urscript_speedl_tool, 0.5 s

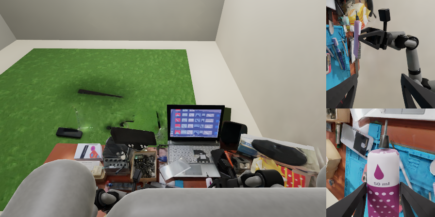R 212 739 229, -61 78 13, 79 59 16, 43. L -1 668 192, 98 0 18, 0 -100 1, 57. Base. Camera 864, 0 72 70, 100 0 0

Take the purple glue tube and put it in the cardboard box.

speedl(in_tool([0.006, -0.093, 0.016, 0.63, 0.07, 0.21]), a=5) # right
rq_move(168) # right
speedl(in_tool([0.001, 0.000, 0.001, 0.00, 0.00, 0.00]), a=5) # left
rq_move(92) # left
set_base([0.000, 0.000, 0.000])
